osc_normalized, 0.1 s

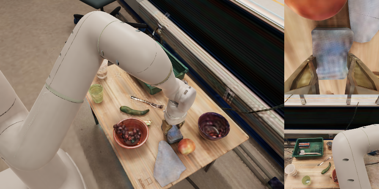R 578 -176 23, -4 0 -100, -98 20 4, 68. Camera 168 -568 917, 35 55 -76, 85 -53 0

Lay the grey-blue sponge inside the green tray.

[0.035, 0.114, 0.081, 0.009, 0.000, 0.019, 0.65]
